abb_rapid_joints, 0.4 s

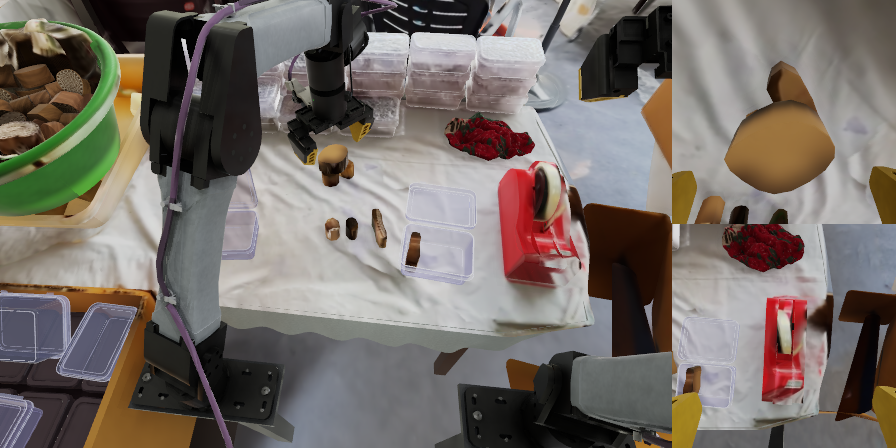R joints -11 78 98 -82 -6 -10, 284 -269 302, 48 1 -88, 1 -100 0, 93. L joints -18 127 112 -74 0 -58, 416 92 84, 3 -1 -100, 64 -77 3, 91. Camera -83 7 548, 57 11 -82, 11 -99 -5
T_ROB_R: MoveAbsJ [-11.4,78.1,98.1,-82.0,-5.8,-10.2], vmax, fine, tool0;
T_ROB_R: g_MoveTo 93.0;
T_ROB_L: MoveAbsJ [-18.3,126.8,112.4,-73.5,0.1,-58.1], vmax, fine, tool0;
T_ROB_L: g_MoveTo 91.4;

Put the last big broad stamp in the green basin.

T_ROB_R: MoveAbsJ [9.3,78.4,83.9,-74.7,1.9,2.9], vmax, fine, tool0;
T_ROB_R: g_MoveTo 60.4;
T_ROB_L: MoveAbsJ [-18.0,130.0,112.1,-72.1,0.4,-57.3], vmax, fine, tool0;
T_ROB_L: g_MoveTo 92.8;
